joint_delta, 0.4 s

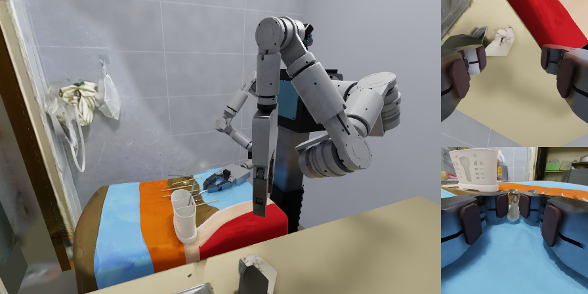R joints -55 91 -43 -85 -51 99 118, 476 -62 18, 92 38 -8, 38 -92 -3, 25. L joints -150 -67 117 -106 -74 142 -21, 444 444 256, -7 -4 -100, -67 -74 8, 102. Camera 759 927 631, -32 -88 -34, -94 34 0

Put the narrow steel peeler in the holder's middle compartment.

R500500500498500500500493 L500500500500500500500499
